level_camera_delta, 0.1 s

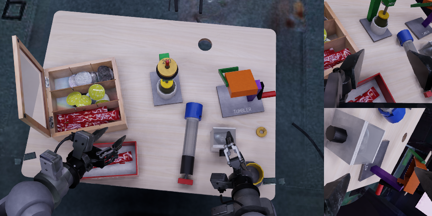R 209 1042 206, 0 57 82, -46 -73 51, 88. L -128 959 215, 50 56 66, 86 -27 -43, 59. Camera 1165, 0 96 29, 100 0 0

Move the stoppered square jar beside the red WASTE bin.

R495502499498489486500 L475506526500509516501
